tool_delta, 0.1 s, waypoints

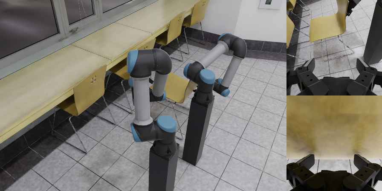R 511 1470 1961, -65 61 46, 58 0 82, 85. L 46 1126 1499, 37 69 62, 69 24 -68, 85. Camera 1249, 0 62 78, 100 0 0

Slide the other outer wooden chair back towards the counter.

R519493525502500498501 L499500499500500500501
